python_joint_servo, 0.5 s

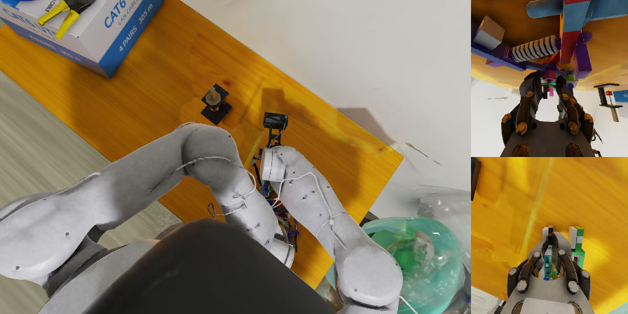R joints -8 -93 -28 -60 19 30 29, 469 100 53, 35 26 -90, 54 -84 -3, 7. L joints 5 -103 40 -86 58 -40 -64, 322 -27 44, 47 14 -87, -28 96 1, 24. Camera 182 20 1039, 19 16 -97, 63 -78 0
right.servo_j([-0.137, -1.624, -0.488, -1.050, 0.332, 0.521, 0.501])
right.gripper.move(0.007)
left.servo_j([0.085, -1.798, 0.706, -1.493, 1.005, -0.706, -1.119])
left.gripper.move(0.024)

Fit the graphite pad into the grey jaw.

right.servo_j([-0.134, -1.604, -0.486, -1.090, 0.333, 0.540, 0.493])
right.gripper.move(0.000)
left.gripper.move(0.012)
